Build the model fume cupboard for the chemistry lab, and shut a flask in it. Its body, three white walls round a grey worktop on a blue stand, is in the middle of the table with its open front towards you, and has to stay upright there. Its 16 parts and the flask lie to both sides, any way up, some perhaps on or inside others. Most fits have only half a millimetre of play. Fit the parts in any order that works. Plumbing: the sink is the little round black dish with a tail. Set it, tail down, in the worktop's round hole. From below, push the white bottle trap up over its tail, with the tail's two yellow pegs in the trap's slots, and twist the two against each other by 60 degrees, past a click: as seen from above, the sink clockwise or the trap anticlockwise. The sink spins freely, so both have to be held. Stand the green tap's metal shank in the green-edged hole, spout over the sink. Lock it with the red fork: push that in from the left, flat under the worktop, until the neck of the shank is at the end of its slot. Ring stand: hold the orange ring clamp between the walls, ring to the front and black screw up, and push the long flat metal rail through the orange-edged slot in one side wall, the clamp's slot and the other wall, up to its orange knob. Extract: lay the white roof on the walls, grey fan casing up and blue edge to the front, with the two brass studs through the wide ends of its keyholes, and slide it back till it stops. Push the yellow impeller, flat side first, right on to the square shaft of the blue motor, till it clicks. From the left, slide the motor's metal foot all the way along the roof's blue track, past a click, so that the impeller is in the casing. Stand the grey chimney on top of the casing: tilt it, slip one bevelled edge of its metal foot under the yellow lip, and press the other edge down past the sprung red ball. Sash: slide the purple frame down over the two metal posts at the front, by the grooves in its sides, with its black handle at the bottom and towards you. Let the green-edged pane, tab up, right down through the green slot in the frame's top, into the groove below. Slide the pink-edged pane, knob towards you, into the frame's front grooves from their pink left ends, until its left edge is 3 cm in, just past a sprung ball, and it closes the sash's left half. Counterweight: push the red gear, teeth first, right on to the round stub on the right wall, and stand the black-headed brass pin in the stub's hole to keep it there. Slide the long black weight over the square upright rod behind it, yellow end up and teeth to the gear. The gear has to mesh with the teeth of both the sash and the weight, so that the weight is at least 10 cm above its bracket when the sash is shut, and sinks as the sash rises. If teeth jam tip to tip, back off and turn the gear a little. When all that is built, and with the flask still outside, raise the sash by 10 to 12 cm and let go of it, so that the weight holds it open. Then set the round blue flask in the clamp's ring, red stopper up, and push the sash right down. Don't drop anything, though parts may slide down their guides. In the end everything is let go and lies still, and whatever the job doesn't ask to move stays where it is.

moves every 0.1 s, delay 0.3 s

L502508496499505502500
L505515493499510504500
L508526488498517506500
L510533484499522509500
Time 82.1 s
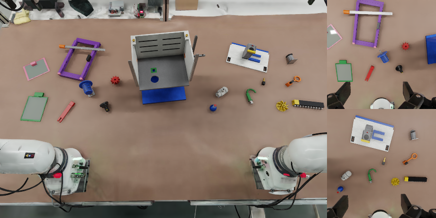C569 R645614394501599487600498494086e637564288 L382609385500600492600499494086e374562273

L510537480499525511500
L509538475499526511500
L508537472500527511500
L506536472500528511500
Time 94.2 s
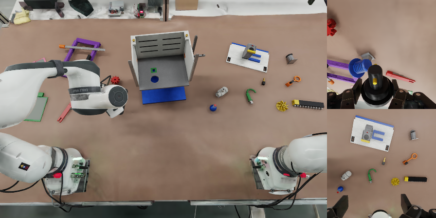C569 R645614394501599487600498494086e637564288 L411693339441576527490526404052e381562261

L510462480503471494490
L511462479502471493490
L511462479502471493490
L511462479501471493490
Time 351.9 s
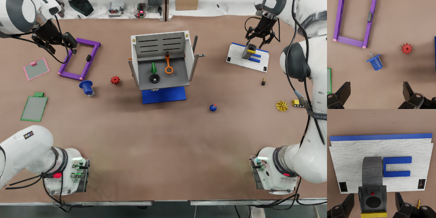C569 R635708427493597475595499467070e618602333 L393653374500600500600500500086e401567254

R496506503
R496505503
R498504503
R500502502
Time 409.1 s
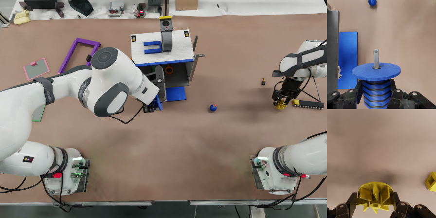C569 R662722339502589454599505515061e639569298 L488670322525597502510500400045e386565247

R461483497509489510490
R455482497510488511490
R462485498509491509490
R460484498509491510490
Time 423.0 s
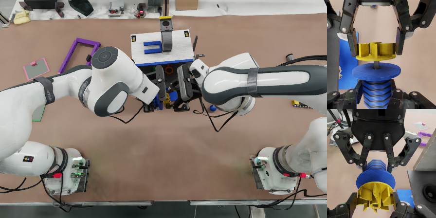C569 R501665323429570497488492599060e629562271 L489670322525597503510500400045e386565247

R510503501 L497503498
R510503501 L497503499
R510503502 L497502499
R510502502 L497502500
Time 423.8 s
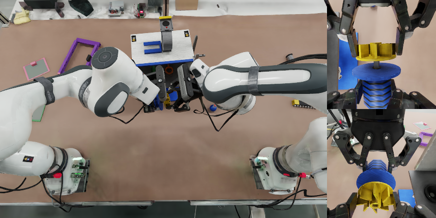C569 R502665323428570495488494599060e630562272 L488670322525597503510500400045e386565247

R501501501
R497498500
R493494498
R492493497 L499499502
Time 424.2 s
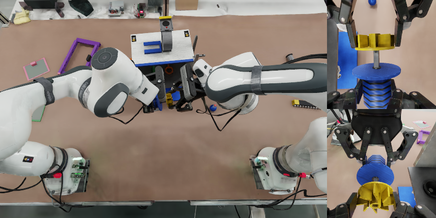C569 R505667324429570496488494599060e631562271 L488671321525597502510500400045e386565247

R492493497 L499499502
R493494497
R495497497
R497499498
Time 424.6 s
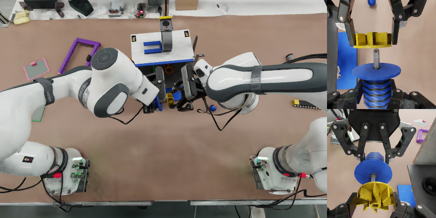C569 R505667324429570496488494599060e631562271 L488670321525597502509500400045e386565247

R498500498
R498500498
R498500499
R498500499
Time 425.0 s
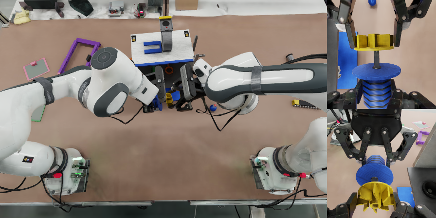C569 R504666324429570496488493599060e631562271 L488670322525597502510500400045e386565247

hold
hold
hold
hold
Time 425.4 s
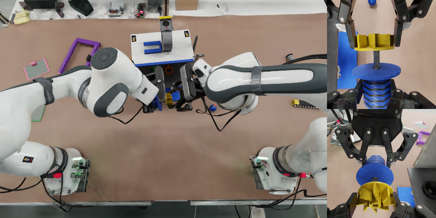C569 R504666324429570496488493599060e631562271 L488671321525597502510500400045e386565247

hold
hold
R501499499
R504498498501500500490
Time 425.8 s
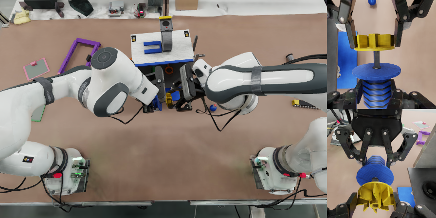C569 R504666324429570496488493599060e631562271 L488671321525597502510500400045e386565247

R504498498
R504498498
R504498498
R504498498 L501499500
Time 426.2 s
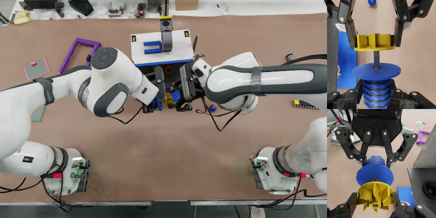C569 R504666324429570496488493599060e631561271 L488671321525597502510500400045e386565247

R504499499 L501499500
R506500500
R505501500
R505501501
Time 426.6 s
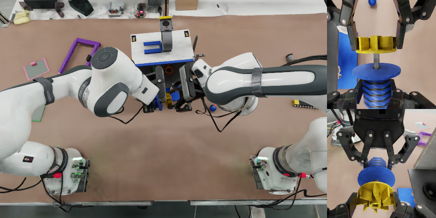C569 R503665323429570497488493599060e632561271 L488670322525597503510500400045e386565247

R504502501 L499502500
R504502501 L498502500
R503502501 L498502500
R502501501 L498502500
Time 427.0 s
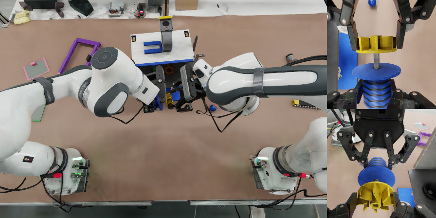C569 R504665323428570497488493599060e632561271 L488670322525597503509500400045e386565246

L498502500
L499502499
L499502499
L499502499
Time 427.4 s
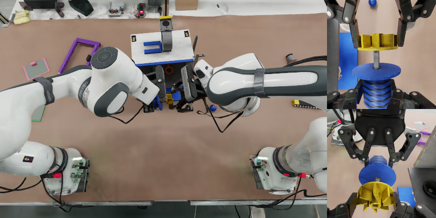C569 R505665323429570497488493599060e633561271 L488670322525597503510500400045e386565246

L499502499
L499502499
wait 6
R498500500
R497501500
R496501500
R495501500
R494501500
R493502500
R491502500501500500490
R490502500
R487502499
R484503499
R483503499
R484504499
R486506500
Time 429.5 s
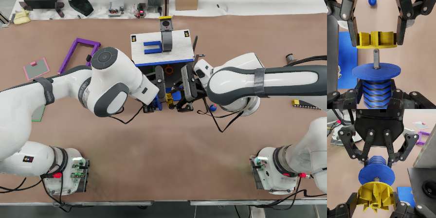C569 R504665323429570497488492599060e633561271 L488670322525597502510500400045e386565246

R487507500
R487507500
R487507500
R487507500
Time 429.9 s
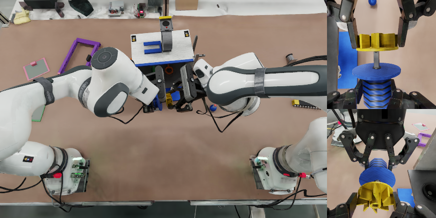C569 R504664323428570497488492599060e632561271 L488671322525597502510500400045e386565246

R488505500 L502498500
R490503501 L504496501
R493500501 L506493501
R495498501 L508491501
R496497500 L509490501
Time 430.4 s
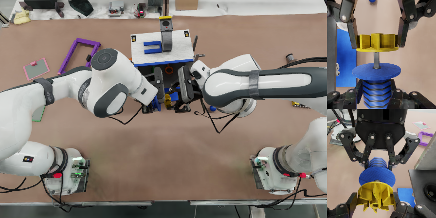C569 R502666323429571497488491599060e630562271 L486672321523597502510499401045e386565246

R496497500 L510490501
R496497500 L510490501
R496497500 L510490501
R496497500 L510490501
